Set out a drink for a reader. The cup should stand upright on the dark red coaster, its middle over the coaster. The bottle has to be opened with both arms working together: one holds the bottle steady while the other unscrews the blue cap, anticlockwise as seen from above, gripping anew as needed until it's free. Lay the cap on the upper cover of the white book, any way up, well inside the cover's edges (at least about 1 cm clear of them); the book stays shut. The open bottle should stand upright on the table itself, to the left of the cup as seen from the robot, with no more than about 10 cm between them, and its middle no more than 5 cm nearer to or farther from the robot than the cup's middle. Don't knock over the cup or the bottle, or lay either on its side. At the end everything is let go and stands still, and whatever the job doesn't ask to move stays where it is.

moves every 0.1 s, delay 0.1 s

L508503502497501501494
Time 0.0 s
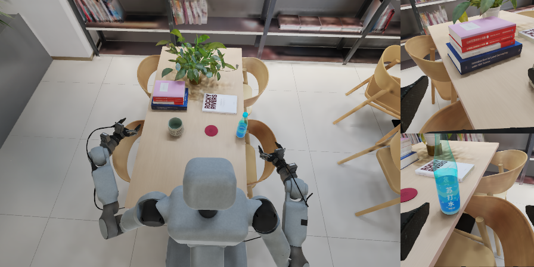C559 R593779399471527592596506529101e597787240 L401779439539526588590511457100e394789291

L517506504494501503494
L533508507491502506484
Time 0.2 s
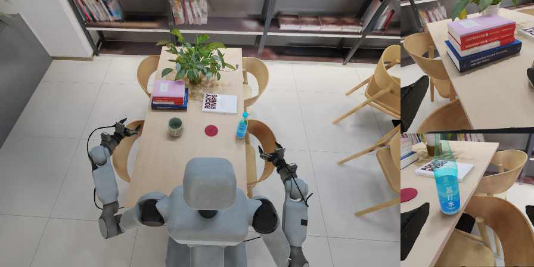C559 R593779399471527592596506529101e597787240 L403780439539529587589510456098e394789292

L544511509487504507487e477476513
L554513510485505509476e444428512
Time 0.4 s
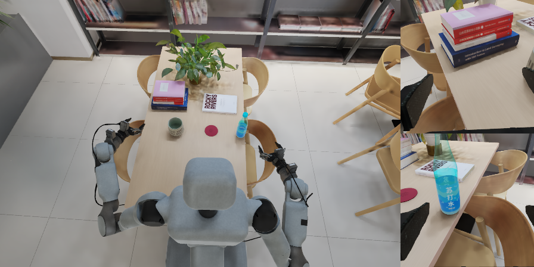C559 R593779399471527592596506529101e597787240 L409782440539538584589510455088e390785294

L557517510483505511482
L558528507481506513475
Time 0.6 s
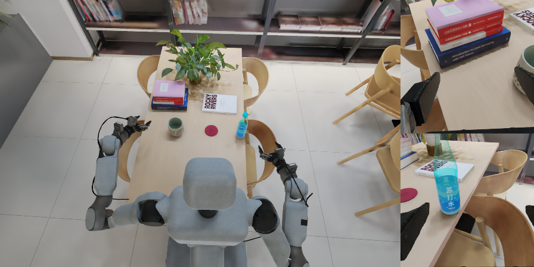C559 R593779399471527592596506529101e597787240 L417782443539544581588509453079e382775296

L555527507482505513483e475403558
L547521508484504512480e490411561
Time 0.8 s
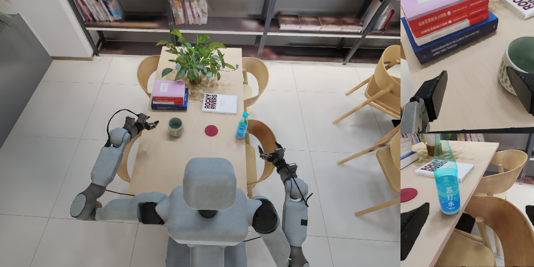C559 R593779399471527592596506529101e597787240 L431787444538558572584510447060e372754306

L542520508483502512488e500408566
L529519507484500513489e505410560
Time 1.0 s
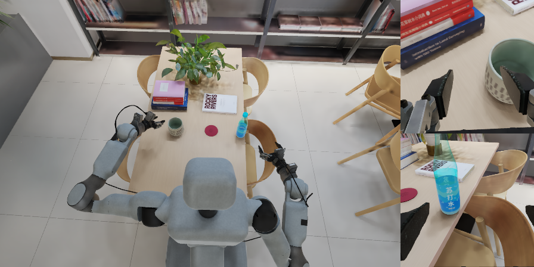C559 R593779399471527592596506529101e597787240 L441789445540563567582509443049e371746314

L517517506485499514494e509412554
L502514504488497513500e508425540
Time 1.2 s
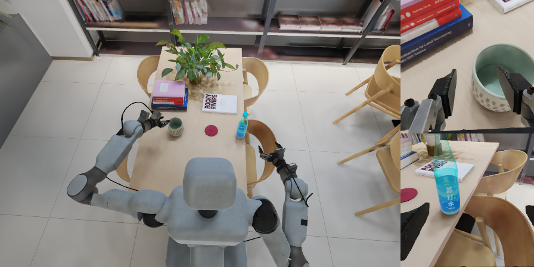C559 R593779399471527592596506529101e597787240 L448791446540567562580507441043e371739321

L489509504492496512500e506440525
L482504503495496509500e504457513
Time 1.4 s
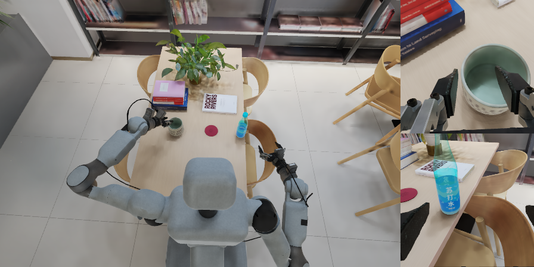C559 R593779399471527592596506529101e597787240 L451793446537573558580507440041e372730327

L485500503498498505500e502478504
L493500502
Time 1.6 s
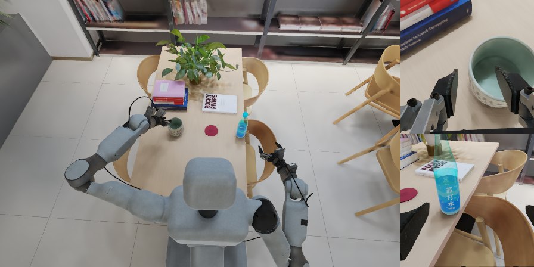C559 R593779399471527592596506529101e597787240 L448793446532576557581510442041e373723329

hold
hold
